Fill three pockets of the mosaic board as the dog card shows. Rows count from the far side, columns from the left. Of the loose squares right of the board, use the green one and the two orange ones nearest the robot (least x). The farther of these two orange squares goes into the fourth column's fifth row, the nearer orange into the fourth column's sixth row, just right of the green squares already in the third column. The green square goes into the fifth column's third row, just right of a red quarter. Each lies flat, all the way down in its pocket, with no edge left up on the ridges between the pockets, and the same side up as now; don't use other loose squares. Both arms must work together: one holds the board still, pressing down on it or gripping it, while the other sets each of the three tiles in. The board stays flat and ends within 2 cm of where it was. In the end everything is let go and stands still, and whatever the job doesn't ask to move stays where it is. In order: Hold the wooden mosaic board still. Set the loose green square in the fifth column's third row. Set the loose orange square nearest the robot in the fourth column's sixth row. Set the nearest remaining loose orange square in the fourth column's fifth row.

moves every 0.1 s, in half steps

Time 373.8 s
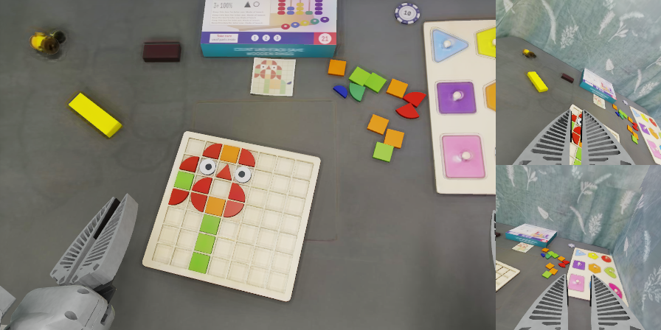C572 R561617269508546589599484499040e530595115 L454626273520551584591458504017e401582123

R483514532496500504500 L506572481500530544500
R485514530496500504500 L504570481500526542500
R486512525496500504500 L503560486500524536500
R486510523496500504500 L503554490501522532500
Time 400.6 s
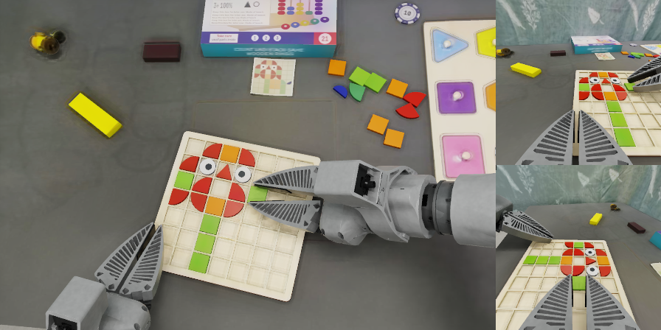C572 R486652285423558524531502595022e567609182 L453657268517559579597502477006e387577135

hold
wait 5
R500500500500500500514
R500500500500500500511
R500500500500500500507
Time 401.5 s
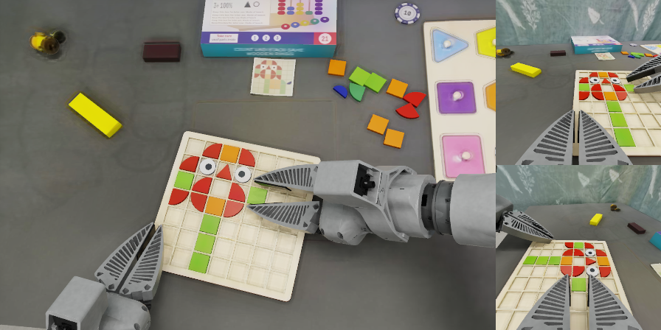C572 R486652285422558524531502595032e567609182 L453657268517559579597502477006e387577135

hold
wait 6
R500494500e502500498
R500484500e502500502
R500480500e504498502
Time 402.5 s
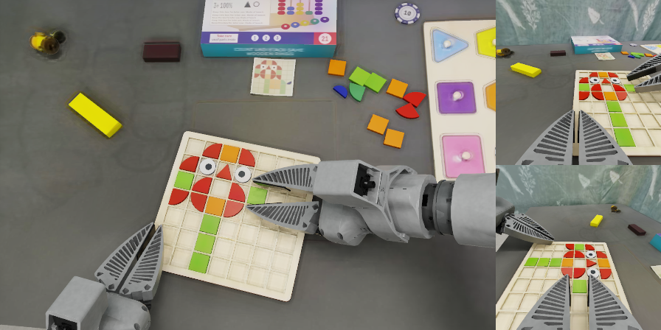C572 R486651284422558524530502595032e567609182 L453657268517559579597502477006e387577135

R502488502e504500502
R502494502
R500496502
R500496502
R502496502
R502496502
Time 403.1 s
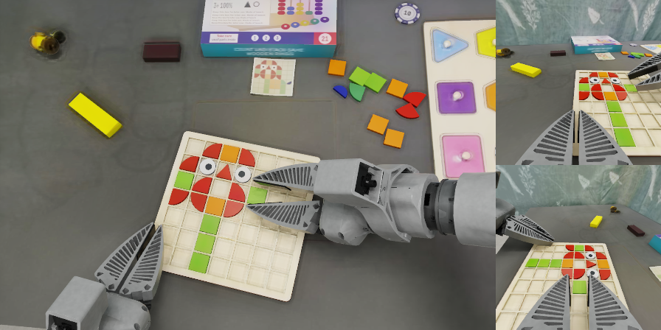C572 R486650284422558524531502595032e567609182 L453657268517559579597502477006e387577135

hold
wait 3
R498498502500502500500e500500498
R493496511502504502500e496502496
R488494521504508504500e493504493
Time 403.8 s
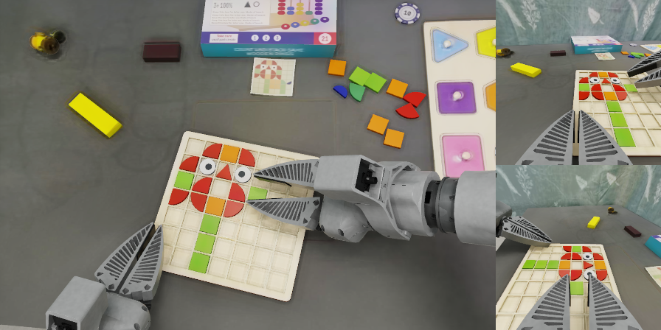C572 R486649287423558527533501594032e567609182 L453657268517559579597502477006e387577135

R483490528505514506500e489504489
R481488534505518508500e484506485
R480486540507520509500e482508484
R481484548507524509500e478508482
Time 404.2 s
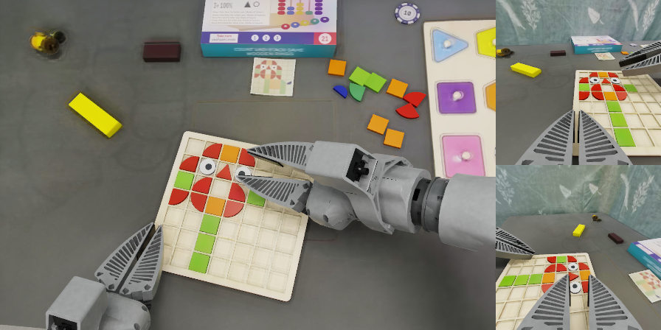C572 R484645296425552540545498589032e564610180 L453657268517559579597502477006e387577135

R485480554507528509500e476508480
R490480557505532512500e474508479
R496482557505534512500e472508477
R505484554503536510500e469508473
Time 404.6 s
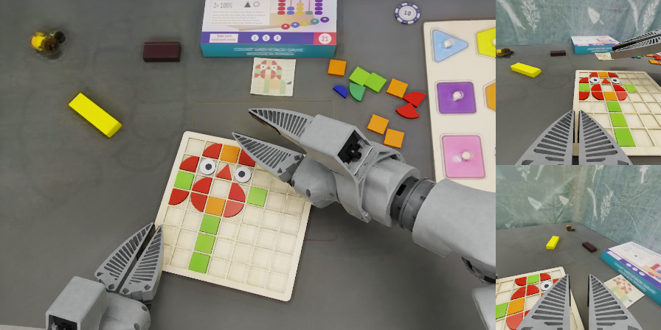C572 R485640309433544560566497575032e559611176 L453657268517559579597502477006e387577135

R513484551503538510500e467506473
R523488546501540510500e467506471
R532494539499542510500e467506469
R543500532497544508500e465504469
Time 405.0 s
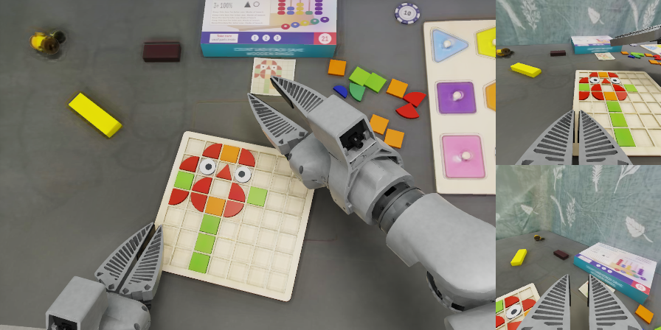C572 R493636320452540578585501552032e553612172 L453657268517559579597502477006e387577135

R551506523495544509500e465502469
R558512514495542507500e465502469
R563518504492542505500e465500469
R565522491490542503500e465498469
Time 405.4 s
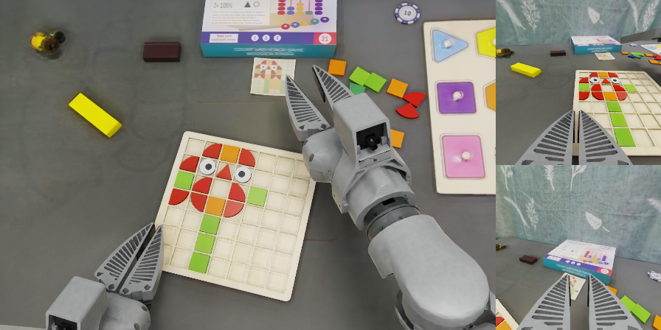C572 R508638324477541588597506522032e547612166 L453657268517559579597502477006e387577135

R566526481488540503500e467498471
R566530473488538501500e467496471
R567530465488536501500e469496473
R560530458486534501500e471494475
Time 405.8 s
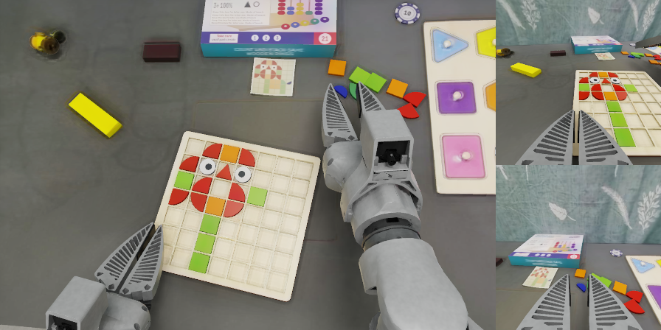C572 R522642320499547588600507498032e541612162 L453657268517559579597502477006e387577135

R558530454486532499500e474494477
R554528452488528497500e474494479
R543526451488524497500e478494478
R535524452488522499500e480494482
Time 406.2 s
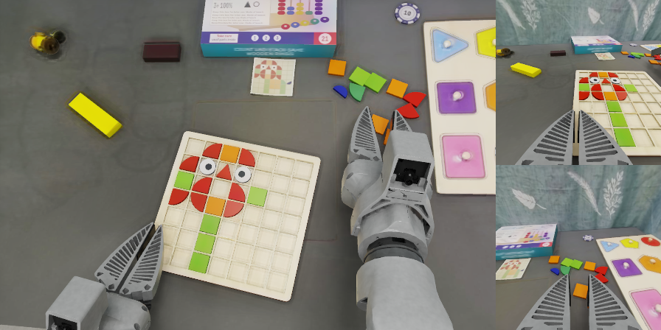C572 R535647311518554582597504476032e537611158 L453657268517559579597502477006e387577135

R530518457490518499500e482494484
R522516464492514499500e486496485
R513512473494508499500e491496489
R504508481e493498491
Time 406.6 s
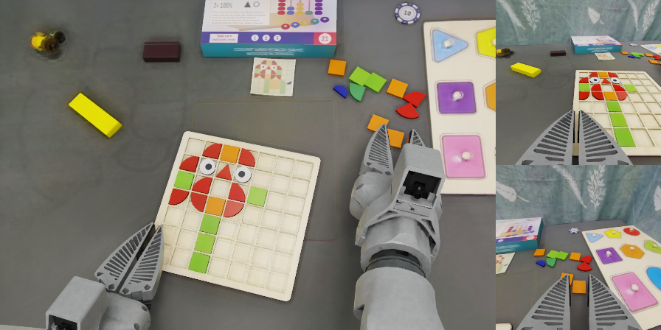C572 R541650304527558577594502466032e534610156 L453657268517559579597502477006e387577135

R499506488e495498494
R499504494
hold
hold
hold
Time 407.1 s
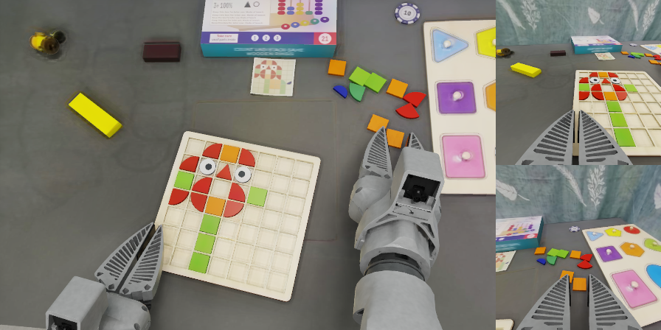C572 R541650304527558577594502466032e534610156 L453657268517559579597502477006e387577135

hold
hold
hold
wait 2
R500506504
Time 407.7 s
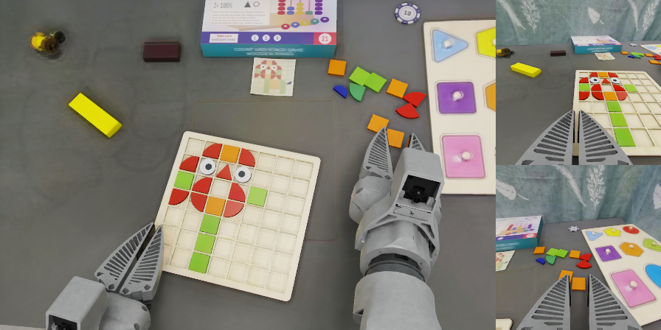C572 R541651303527559576594501466032e534610155 L453657268517559579597502477006e387577135

R501510506
R503510510
R505502510e488496505
R505500508e488496503
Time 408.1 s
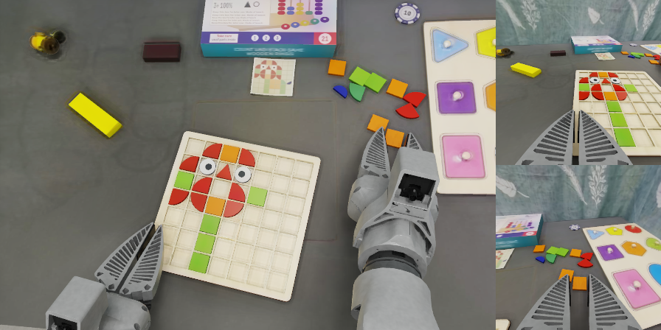C572 R541652304527559576594501466032e533610156 L453657268517559579597502477006e387577135

R502508502
R506508501
R506508501
R508508501
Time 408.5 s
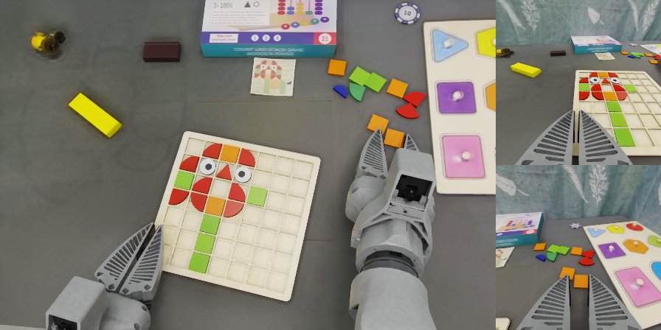C572 R540654304527559576594501466032e533610155 L453657268517559579597502477006e387577135

R508506501
R506504501
R506504501
R506504499
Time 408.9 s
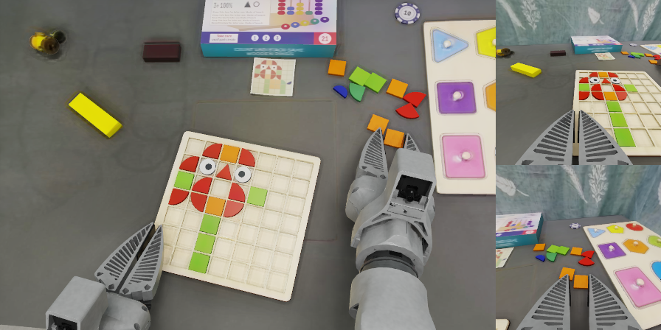C572 R541654305527558577594502466032e533610155 L453657268517559579597502477006e387577135

R506502499
R506502499
R506504499
R506504499
R506502499
R506502499
R504502500
R504502500
R504502500
R504484500
R506484499e501500508 Le500500500
R504470502
R500476504
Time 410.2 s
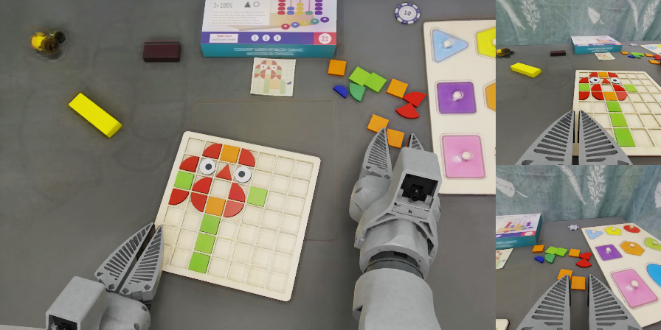C572 R542652304528559576594500466032e533610156 L453657268517559579597502477006e387577135

R499484506
R498494504
R498494504
R498494502
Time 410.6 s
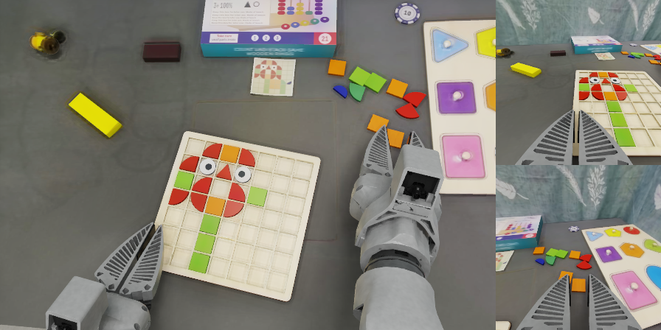C572 R541650304527559576594501466032e532610156 L453657268517559579597502477006e387577135

R498496502
hold
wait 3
R502508500
R502514500
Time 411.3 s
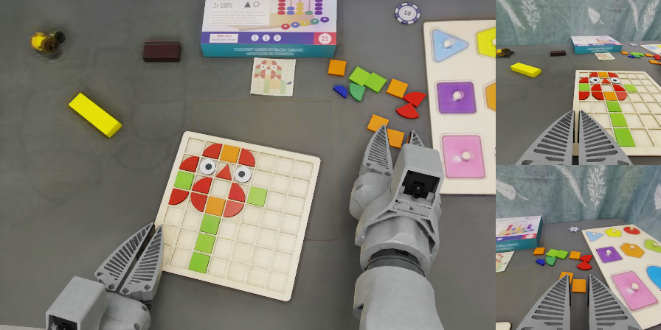C572 R541651304527559576594501466032e532610156 L453657268517559579597502477006e387577135

R502514498
R500512498
R500514498
R500514498
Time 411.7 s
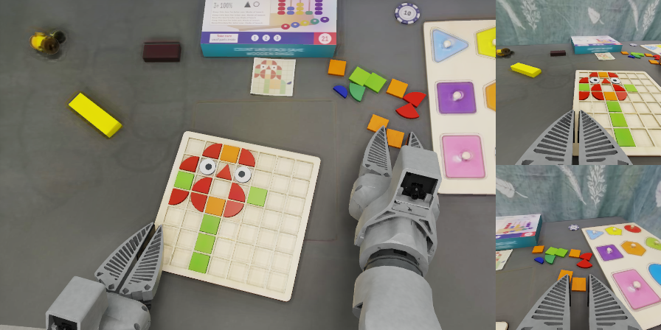C572 R542653305527558576594501466032e533610156 L453657268517559579597502477006e387577135

R500510498
R502510498
R502510498
R502508498e492498497
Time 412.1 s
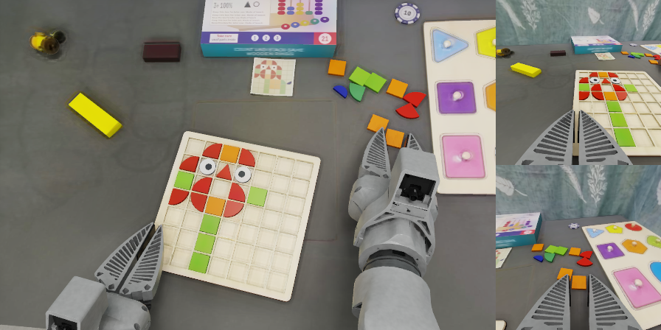C572 R542654305527558577594502466032e533610156 L453657268517559579597502477006e387577135

R500504498e492496497
R500504496
R502504496
R502504496
R502504496
R502504496
R502504498
R500504498
R500504498
R502504498
R502504498
R500504498
R500504498498502500495
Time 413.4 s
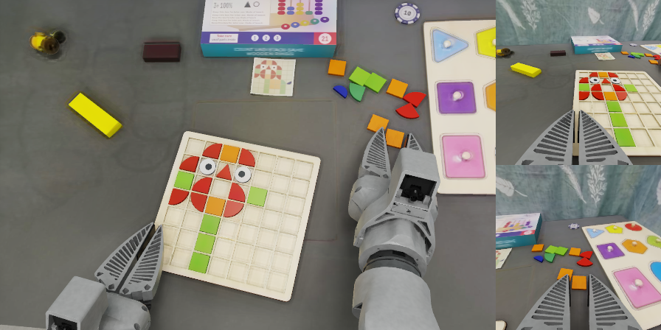C572 R542654305527558577594502465031e532609155 L453657268517559579597502477006e387577135

R502504498498502500495
R500504498500500500494
R498504498500500500494
R498502498500500500494
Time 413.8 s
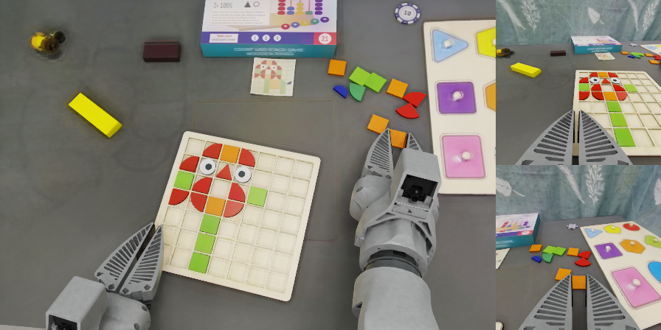C572 R542654304528558576593501464023e532609155 L453657268517559579597502477006e387577135

R496502498498500500494
R494502499498500500495
R494502499500498500495
R496502498500498500507
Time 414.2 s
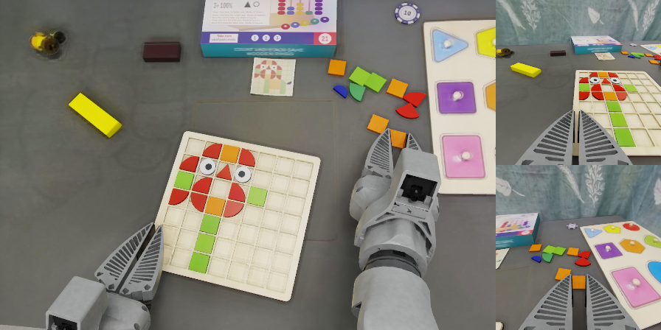C572 R542654304528558576593501464022e532609155 L453657268517559579597502477006e387577135

R496502498
R496488498
R496488498e503502506 Le500500500
R496476500
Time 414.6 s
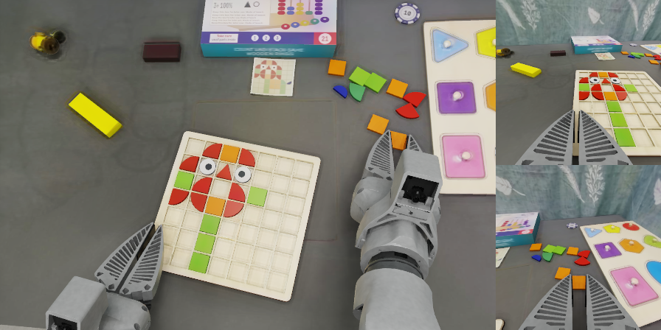C572 R543653303528559576594501465022e532609155 L453657268517559579597502477006e387577135

R494478505
R493484507
R492490505
R492492503
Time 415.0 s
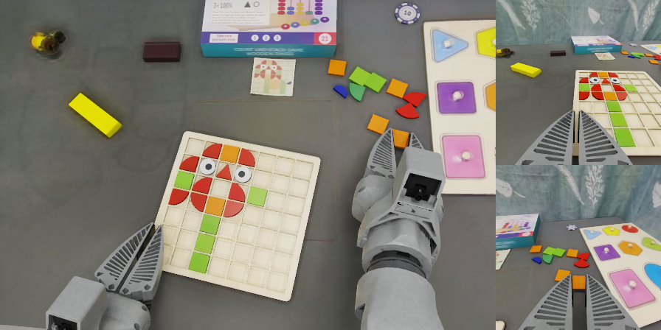C572 R543652304528559576594501465022e532610156 L453657268517559579597502477006e387577135

R492492503
R494494503
R498496502
hold
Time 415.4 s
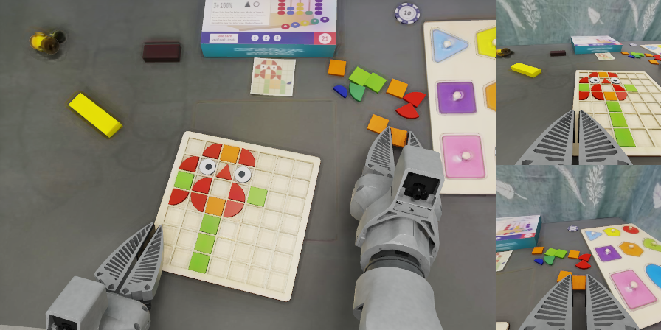C572 R542651304528559576594501465022e532609156 L453657268517559579597502477006e387577135

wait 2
R496498502e498500502
R491496509502496500500e500500502
R481492516504492502500e504502502
R478490522506488501500e508504503
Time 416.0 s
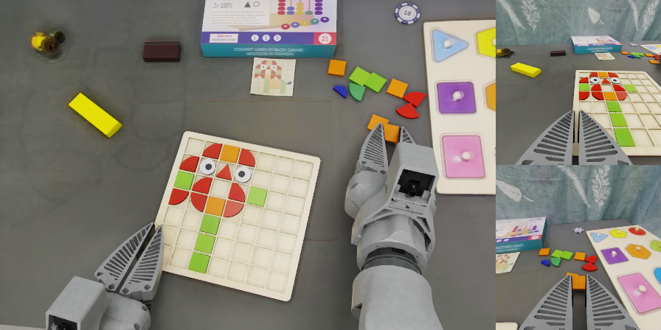C572 R538650306523558578595503469022e533610156 L453657268517559579597502477006e387577135

R471484529508484501500e512504503
R463480532510480501500e515504505
R457476532512476501500e519506504
R449476531512472501500e520506504
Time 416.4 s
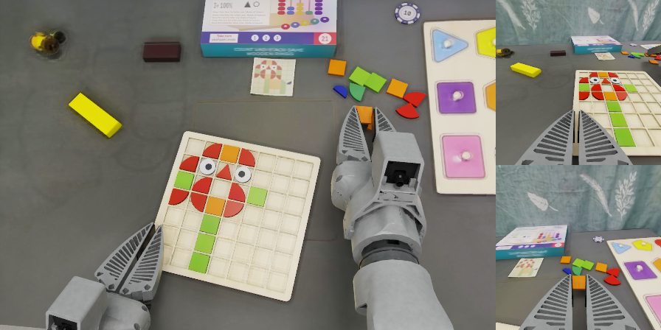C572 R529646312511553584598507483022e535610157 L453657268517559579597502477006e387577135

R441474530512470499500e521506506
R436472524514468499500e523506508
R427472517514464499500e525506506
R420476506512460497500e527506507
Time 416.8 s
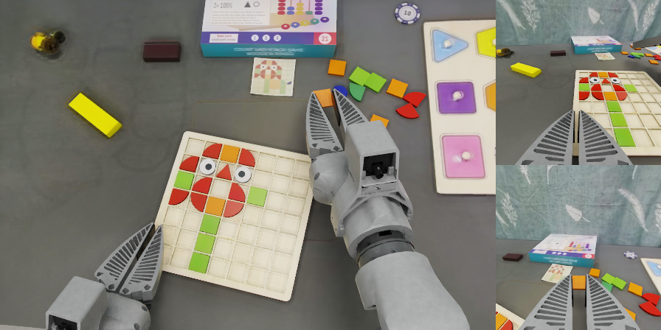C572 R512640317486544589599508511022e540612158 L453657268517559579597502477006e387577135

R417480496510458497500e527506509
R418484484508458495500e527506509
R421490472507456493500e527504509
R422496460507454493500e529504507
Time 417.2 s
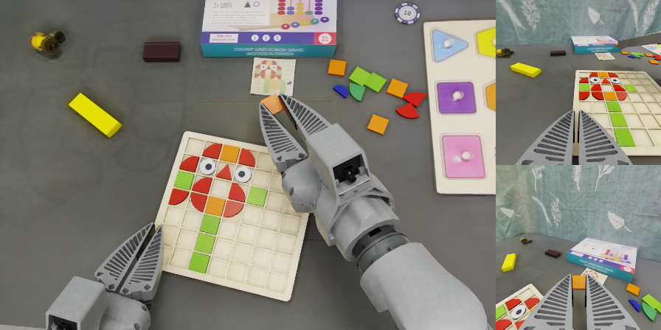C572 R493637313459540582590505542022e545613160 L453657268517559579597502477006e387577135

R429504449503454494500e529504507
R438512440501456492500e529502509
R449516433501458490500e529502509
R458524426499458488500e527502509
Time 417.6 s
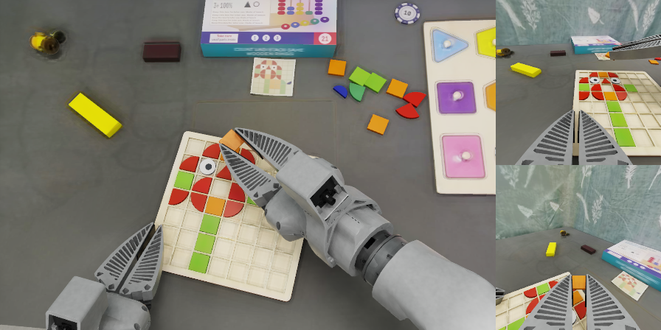C572 R479639299437543565572501569022e550613162 L453657268517559579597502477006e387577135

R466530419497458488500e525502510
R476532418495460486500e525500510
R488534421495464486500e523500510
R496532424495468488500e521500508
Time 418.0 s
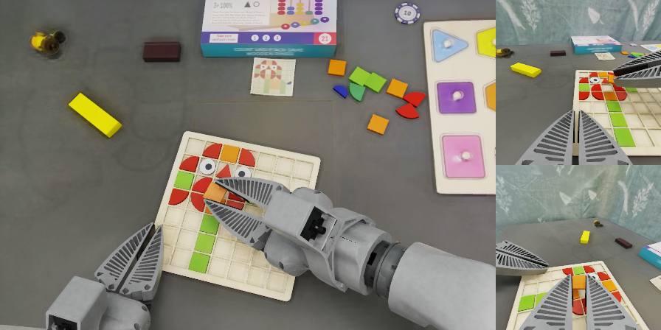C572 R472644282425550544550499586022e555613164 L453657268517559579597502477006e387577135

R503532427493470489500e519500506
R510530437493474489500e517500508
R513526448495480490500e515500507
R514522458497484492500e512500503
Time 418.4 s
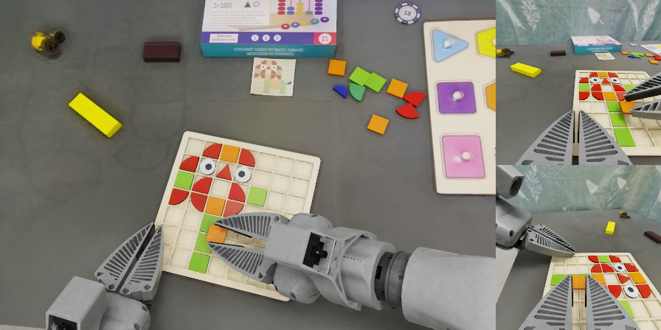C572 R472649269422556528535501594022e558613164 L453657268517559579597502477006e387577135

R513518469497488492500e508500503
R510514483497494494500e506500503
R508508495e502500504
R506506499
